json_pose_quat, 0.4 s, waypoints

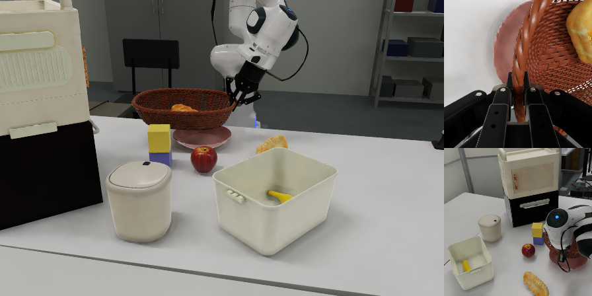R 388 60 133, 7 -47 -88, 16 -87 47, 13. Camera 1601 358 542, -88 -24 -41, -27 96 0
{"arm": {"position": [0.388, 0.060, 0.133], "rotation": [0.243, 0.966, 0.088, 0.014], "gripper": 0.013}}

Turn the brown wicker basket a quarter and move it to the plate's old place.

{"arm": {"position": [0.403, -0.112, 0.128], "rotation": [0.241, 0.966, -0.092, -0.021], "gripper": 0.000}}
